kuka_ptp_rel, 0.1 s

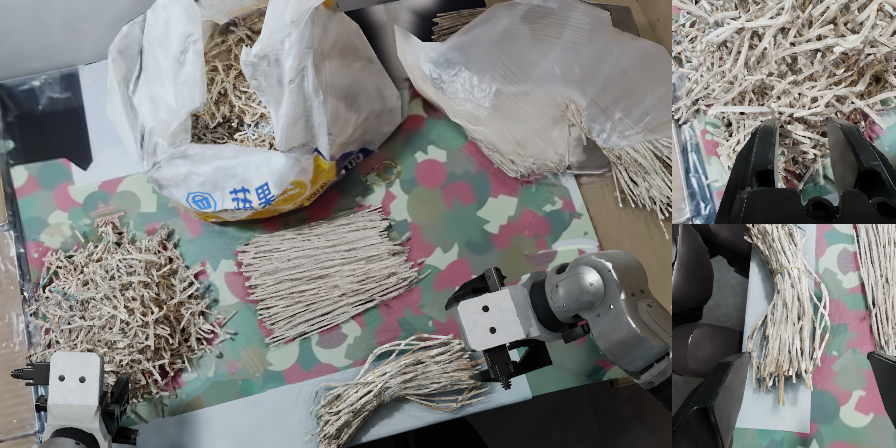R joints -7 -65 6 -32 14 27 74, 170 -131 106, -5 59 -81, 100 8 0, 69. L joints 10 28 23 -38 4 67 -50, 214 238 51, 62 -21 -76, -31 -95 1, 26. Camera 80 22 989, 26 -6 -97, -21 -98 0

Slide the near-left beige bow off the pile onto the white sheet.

L: PTP_REL {A1 5.12, A2 0.89, A3 1.49, A4 0.29, A5 -0.92, A6 -7.02, A7 -3.09}
L: GRIP(24.5)
